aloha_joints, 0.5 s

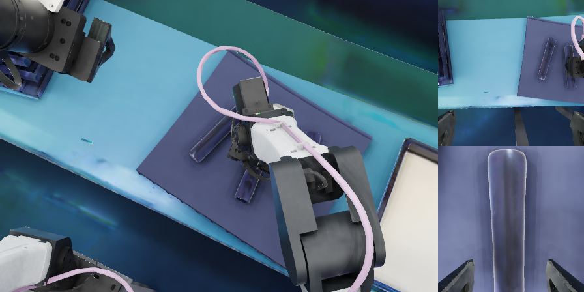R joints 38 136 82 -28 7 36, 358 21 84, 18 0 -98, 3 -100 1, 56. L joints 12 74 92 -79 7 12, 274 271 475, 49 -2 -87, -3 -100 0, 90. Camera 65 -25 959, 30 14 -94, 43 -90 0
[0.218, 1.284, 1.598, -1.381, 0.123, 0.214, 1.00, 0.657, 2.375, 1.438, -0.497, 0.114, 0.621, 0.63]

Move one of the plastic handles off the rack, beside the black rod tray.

[0.218, 1.284, 1.598, -1.381, 0.123, 0.214, 1.00, 0.660, 2.438, 1.414, -0.394, 0.118, 0.629, 0.62]
